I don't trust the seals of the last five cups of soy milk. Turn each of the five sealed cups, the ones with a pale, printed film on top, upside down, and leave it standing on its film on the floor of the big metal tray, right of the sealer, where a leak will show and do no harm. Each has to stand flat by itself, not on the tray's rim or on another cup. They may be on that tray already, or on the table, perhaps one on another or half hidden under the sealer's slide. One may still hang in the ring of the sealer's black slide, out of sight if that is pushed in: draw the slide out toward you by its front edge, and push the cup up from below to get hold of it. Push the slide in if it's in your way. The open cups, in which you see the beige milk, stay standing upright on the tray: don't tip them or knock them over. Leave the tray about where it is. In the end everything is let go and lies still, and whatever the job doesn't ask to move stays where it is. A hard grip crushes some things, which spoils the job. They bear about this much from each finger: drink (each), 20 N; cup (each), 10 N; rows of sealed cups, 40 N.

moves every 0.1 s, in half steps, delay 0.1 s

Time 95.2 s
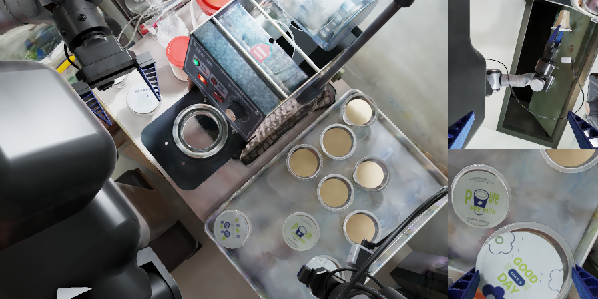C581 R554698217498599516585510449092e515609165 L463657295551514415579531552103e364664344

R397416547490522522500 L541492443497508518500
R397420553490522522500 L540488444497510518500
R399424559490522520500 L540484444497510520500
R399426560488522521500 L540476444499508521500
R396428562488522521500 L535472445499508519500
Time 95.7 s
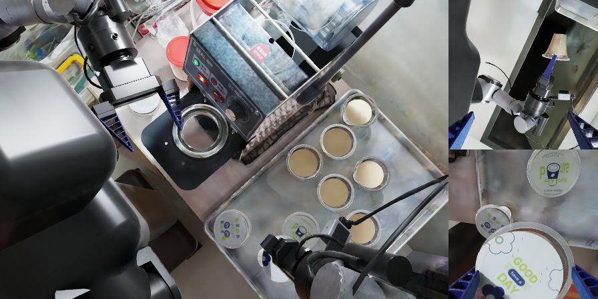C581 R526678231480598508567520428092e518603170 L474654281541521411574549546103e382662354

R396430562490522522500 L533470446497508518500
R396432562489524524500 L535468445497506518500
R398432562489524524500 L535470453498506516500
R398432562490522526500 L531472458499506515500
R406440557494520523500 L522484474498504510500
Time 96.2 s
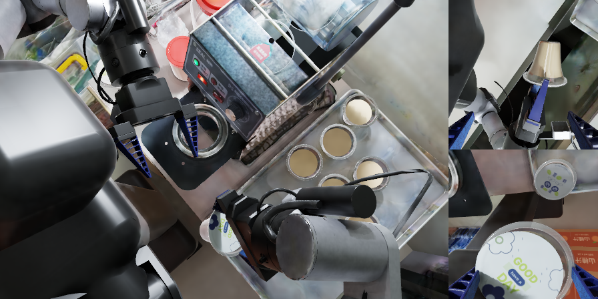C581 R496658248457590506540525412092e522591182 L483647268532525409566563541103e401657361

R419448551493520519500 L512490485
R447466534495512513500 L505496493
R472482517497504507500 L501498496
R489492507
R497498503
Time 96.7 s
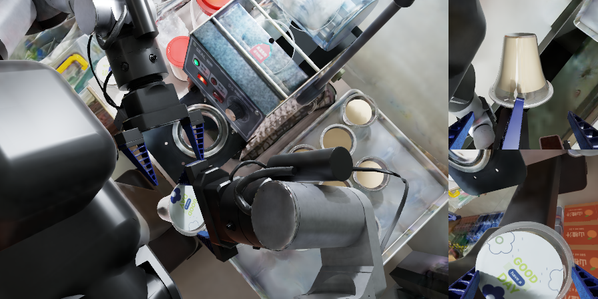C581 R486652254450586506531525408092e523586188 L484646267531526408566564540103e407656361

hold
hold
L504500489
L508504479
L510506461
L515510448
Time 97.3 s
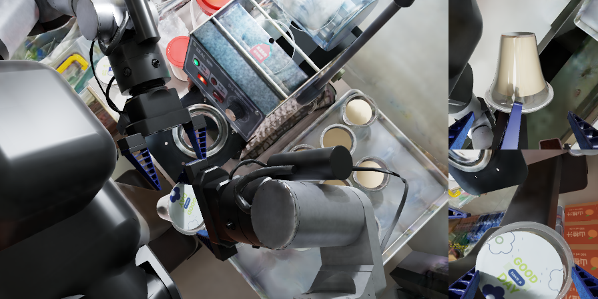C581 R487652254450586506531525408092e523586188 L486647262532525409565564541103e411657360

L512510445
L512510449
L508508462
L505506474
L505504487500500500495
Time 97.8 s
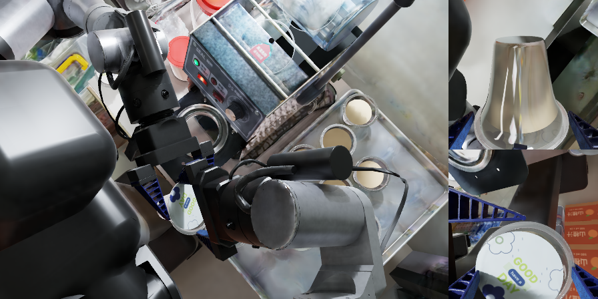C581 R486652254450586506531525408092e523586188 L489649252531525408566564540103e418658358

L502500494500500500495
L502500501500500500493
L502500501500500500493
L502500501500500500495
hold
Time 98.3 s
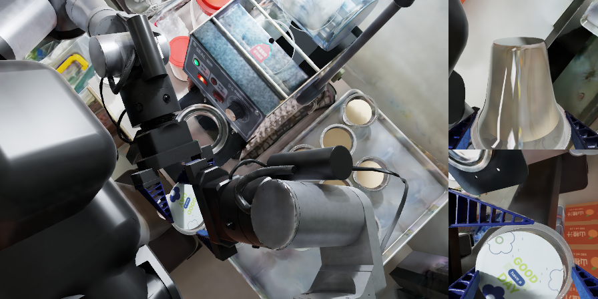C581 R486652254450586506531525408092e523586188 L489650252531525408566564540094e419658357

hold
hold
L500500500500500500495
L500500500500500500495
L500500500500500500495
L500500500500500500507
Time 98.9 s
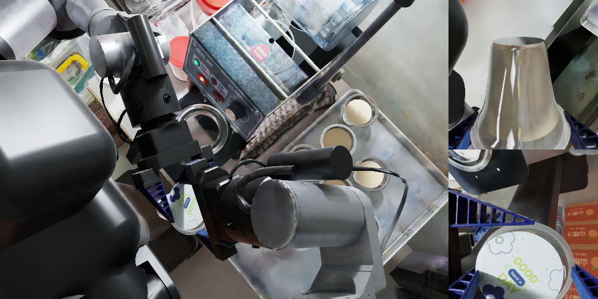C581 R486652254450586506531525408092e523586188 L489650252531525408566564540093e419658357

hold
hold
hold
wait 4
R500498500500500500514
R500498500500500500512
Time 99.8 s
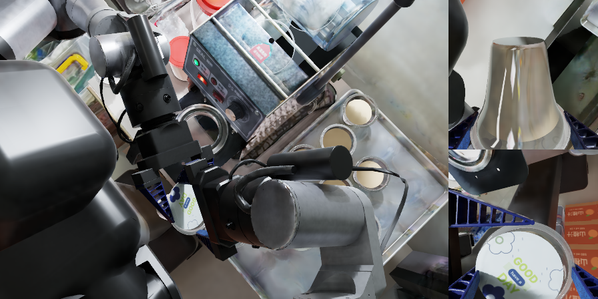C581 R486652255450586507531525408096e523586188 L489650252531525408566564540093e419658357

R504490500500500500508 L500500500
R510482497
R527454497 L500498500
R542430496 L500498500501500498500
R544428503500510500495 L504498501509504482500
